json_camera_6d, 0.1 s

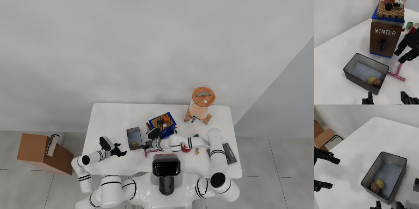R -83 276 1304, -55 19 81, 69 -45 57, 34. L -234 293 1258, 47 1 88, 68 64 -37, 62. Camera 1396, 0 -50 -87
{"right": {"position": [-0.083, 0.276, 1.304], "rotation": [-0.472, -0.873, -0.119, 0.688, -0.450, 0.569], "gripper": 0.034}, "left": {"position": [-0.234, 0.293, 1.258], "rotation": [0.564, -0.770, -0.298, 0.676, 0.638, -0.370], "gripper": 0.062}}

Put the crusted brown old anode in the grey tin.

{"right": {"position": [-0.047, 0.275, 1.294], "rotation": [-0.445, -0.881, -0.158, 0.729, -0.459, 0.508], "gripper": 0.034}, "left": {"position": [-0.234, 0.293, 1.258], "rotation": [0.563, -0.771, -0.298, 0.676, 0.637, -0.370], "gripper": 0.062}}
